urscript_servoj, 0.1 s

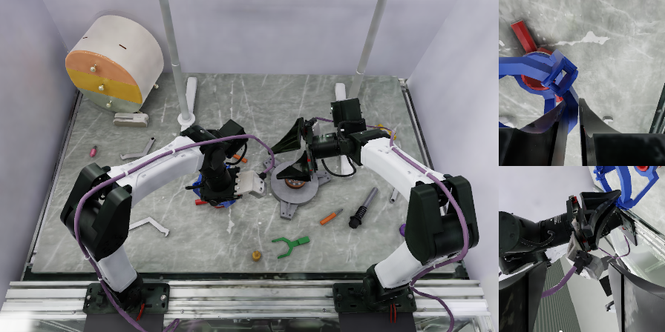R joints 15 92 61 -21 -63 63, 276 -57 210, 3 94 -35, -39 -31 -87, 69. L joints -41 98 75 -61 13 53, 227 92 97, -8 -26 -96, -99 10 5, 11. Camera -175 42 954, 51 -4 -86, -1 -100 4
servoj([0.2639, 1.6011, 1.0702, -0.3747, -1.1081, 1.1064]) # right
rq_move(59) # right
servoj([-0.7160, 1.7025, 1.3024, -1.0571, 0.2290, 0.9294]) # left
rq_move(224) # left

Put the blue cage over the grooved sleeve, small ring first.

rq_move(57) # right
servoj([-0.7205, 1.7173, 1.3001, -1.0375, 0.2127, 0.9035]) # left
rq_move(255) # left
